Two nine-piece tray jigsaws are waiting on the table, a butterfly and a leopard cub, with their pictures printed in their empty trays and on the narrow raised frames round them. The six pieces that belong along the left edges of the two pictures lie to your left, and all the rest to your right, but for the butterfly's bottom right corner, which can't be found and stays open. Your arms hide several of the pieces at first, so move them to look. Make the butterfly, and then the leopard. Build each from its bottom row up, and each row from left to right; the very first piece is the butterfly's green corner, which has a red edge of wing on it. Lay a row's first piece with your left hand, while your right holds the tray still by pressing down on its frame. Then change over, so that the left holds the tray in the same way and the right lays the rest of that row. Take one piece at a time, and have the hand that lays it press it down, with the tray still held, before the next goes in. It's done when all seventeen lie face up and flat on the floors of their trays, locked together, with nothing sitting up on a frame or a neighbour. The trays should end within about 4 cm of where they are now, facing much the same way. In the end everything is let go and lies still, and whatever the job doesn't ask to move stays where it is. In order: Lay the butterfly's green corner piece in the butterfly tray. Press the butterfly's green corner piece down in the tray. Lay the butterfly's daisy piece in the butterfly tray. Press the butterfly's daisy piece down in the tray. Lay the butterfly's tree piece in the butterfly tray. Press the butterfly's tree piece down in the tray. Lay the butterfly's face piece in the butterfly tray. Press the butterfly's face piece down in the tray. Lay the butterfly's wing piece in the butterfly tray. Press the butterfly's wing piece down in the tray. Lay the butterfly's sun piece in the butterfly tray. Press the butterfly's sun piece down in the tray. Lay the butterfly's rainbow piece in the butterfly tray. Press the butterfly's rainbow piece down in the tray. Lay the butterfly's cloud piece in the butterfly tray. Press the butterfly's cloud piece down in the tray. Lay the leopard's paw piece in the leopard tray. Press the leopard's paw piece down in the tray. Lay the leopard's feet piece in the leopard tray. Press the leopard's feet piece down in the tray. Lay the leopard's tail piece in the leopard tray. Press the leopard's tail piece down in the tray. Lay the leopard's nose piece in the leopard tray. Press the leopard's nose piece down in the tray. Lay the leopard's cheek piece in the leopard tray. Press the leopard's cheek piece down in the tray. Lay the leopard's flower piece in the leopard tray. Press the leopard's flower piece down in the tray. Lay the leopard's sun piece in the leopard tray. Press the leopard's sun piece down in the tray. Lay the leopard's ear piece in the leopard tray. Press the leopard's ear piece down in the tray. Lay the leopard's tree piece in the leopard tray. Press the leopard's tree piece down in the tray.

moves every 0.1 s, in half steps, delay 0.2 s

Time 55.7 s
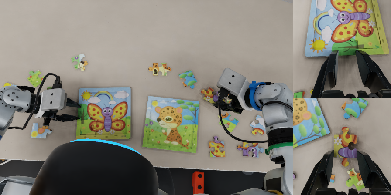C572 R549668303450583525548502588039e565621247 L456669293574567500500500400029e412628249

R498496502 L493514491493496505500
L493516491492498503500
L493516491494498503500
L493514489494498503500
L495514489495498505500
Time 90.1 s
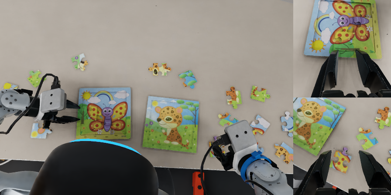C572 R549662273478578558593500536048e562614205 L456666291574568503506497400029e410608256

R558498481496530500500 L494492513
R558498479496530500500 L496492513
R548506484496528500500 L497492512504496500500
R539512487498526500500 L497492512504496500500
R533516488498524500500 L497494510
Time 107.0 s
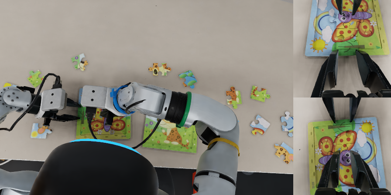C572 R471665292443582505509500600017e535623275 L456669293574567501501500400029e411612258

R560490477502528498520 L491514489495498505500
R560490477502526500500 L491514489493498505500
R566492476502530500500e558500461 L491514489493498505500
R557496473500526500500e560486464 L493514489493498505500
R553494469500526500500 L493514489493498505500
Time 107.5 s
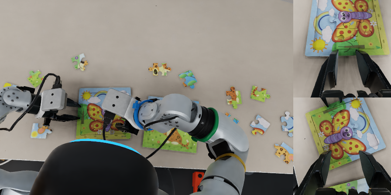C572 R485663288447582521537500593048e544631267 L456669293574567501501500400029e411612258

R551500459496528502500 L493514489493498505500
R552502467496526502500 L491514489495498505500
R551496472500528504500 L491514489495498505500
R559496473500532502500e552466431 L493514489494498503500
R553496475500528500500e547460438 L493514489493500505500
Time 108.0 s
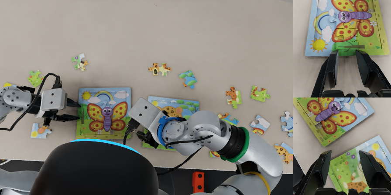C572 R499662283454582533558500581048e558628255 L456669293574567501501500400029e411612258

R549494476500526504500 L493514489493500505500
R552498467499530506500 L491514489493498505500
R554498477502528502500 L493514489494498503500
R550490484506526501500 L493514489494498503500
R556492483504530503500 L493514489495498505500
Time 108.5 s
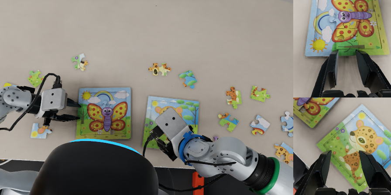C572 R514663277464583542577501564048e567619239 L456669293574567501501500400029e411612258

R555494485504526500500 L493514489493498505500
R548484496510526503500 L493514489493498505500
R554484495512530503500 L491514489493498505500
R553482502514526498500e486512421 L491514489493498505500
R560474515519524494500 L491514489493498505500
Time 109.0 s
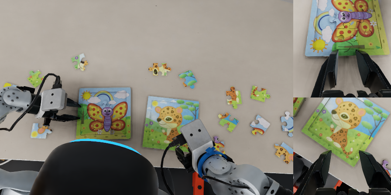C572 R526665270474585546590504544048e568606223 L456669293574567501501500400029e411612258

R563492488505524493500 L493514489493498505500
R564500476498526496500 L493514489493498505500
R552508480498524496500 L493514489493498505500
R540518481498522496500 L491514489495498505500
R530522482496520499500 L491514489495498505500
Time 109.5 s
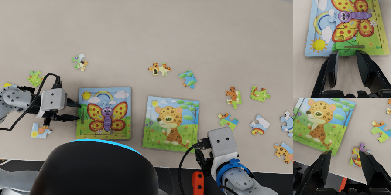C572 R539661269486581557597501523048e563610206 L456669293574567501501500400029e411612258

R524524481494518499500 L493514489495498505500
R518522482494514501500 L493514489493498505500
R512518482494510501500 L491514489493498505500
R508518483494510501500 L491514489493498505500
R508522483492512501500 L491514489495498505500
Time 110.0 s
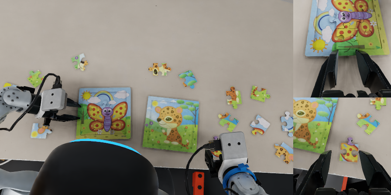C572 R545663268494580559599499511048e560612202 L456669293574567501501500400029e411612258

R508524483494514503500 L493514489495498505500
R508524483494512503500 L493514489495498505500
R504518485494508501500e500492498 L491514489493498505500
R500514486494504501500e502488502 L491514489493498505500
R499510488494502501500 L491514489493498505500
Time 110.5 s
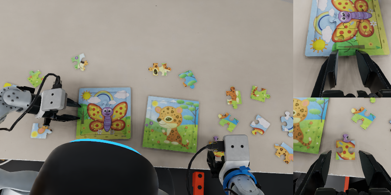C572 R547666267498580560600500503048e559614201 L456669293574567501501500400029e411612258

R496510486494502503500 L493514489495498505500
R496510486494502501500 L493514489495498505500
R496510486494500501500 L491514489493498505500
R497506490 L491514489493498505500
R497504494 L491514489493498505500
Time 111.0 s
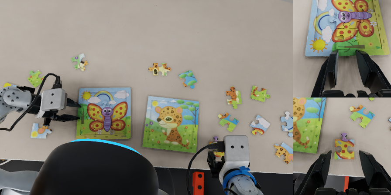C572 R548667267500581559600499502048e560612201 L456669293574567501501500400029e411612258

R498502496 L493514489493498505500
L493514489493498505500
L493514489493498505500
L491514489494498503500
L491514489494498503500
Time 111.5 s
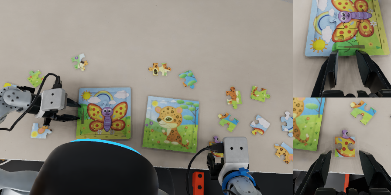C572 R547667266499582558600500502048e560612201 L456669293574567501501500400029e411612258

R500504500 L493512489494498503500
R500508500 L493514489493498505500
R500516500 L493514489493498505500
R504522500 L493514489493498505500
R504524498498502500500 L491514489493498505500
